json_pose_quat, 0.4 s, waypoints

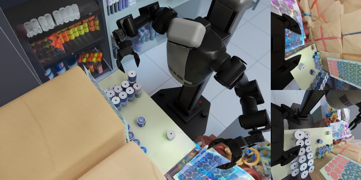R 228 -253 219, 12 64 -76, 98 -18 0, 92. L 268 445 224, 75 -32 -59, -39 -92 -1, 92. Camera 741 408 1380, -33 -40 -86, -77 64 0
{"right": {"position": [0.228, -0.253, 0.219], "rotation": [0.220, -0.720, -0.602, -0.265], "gripper": 0.092}, "left": {"position": [0.268, 0.445, 0.224], "rotation": [0.089, 0.872, -0.180, 0.446], "gripper": 0.092}}

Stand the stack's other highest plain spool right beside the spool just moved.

{"right": {"position": [0.227, -0.245, 0.167], "rotation": [0.219, -0.721, -0.603, -0.262]}}
